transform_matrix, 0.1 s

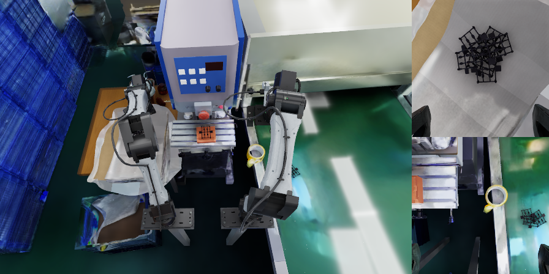R 273 -206 477, 46 0 -89, -1 -100 0, 98. L 452 323 266, 20 37 -91, 57 -80 -20, 83. Camera -180 -4 1106, 52 1 -85, -1 -100 -1
right matrix: 0.890 -0.009 0.455 0.273 -0.009 -1.000 -0.002 -0.206 0.455 -0.002 -0.890 0.477; gripper: 0.098
left matrix: 0.794 0.573 0.202 0.452 0.480 -0.795 0.370 0.323 0.373 -0.197 -0.907 0.266; gripper: 0.083

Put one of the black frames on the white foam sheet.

left matrix: 0.683 0.728 0.069 0.485 0.629 -0.633 0.452 0.353 0.373 -0.265 -0.889 0.212; gripper: 0.082
